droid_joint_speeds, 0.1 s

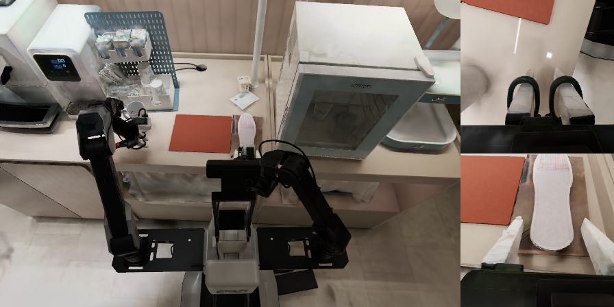R joints 51 135 -40 -62 -47 22, 377 -73 38, 91 -1 -42, -1 -100 0, 75. L joints 13 134 -104 58 -29 94, 409 346 74, 9 -42 -90, -99 -17 -2, 28. Camera -184 12 966, 51 -1 -86, -2 -100 1

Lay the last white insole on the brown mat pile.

[0.07, -0.30, -0.01, 0.35, -0.05, 0.04, 0.23, -0.01, 0.09, 0.31, -0.42, 0.01, 0.05, 0.90]
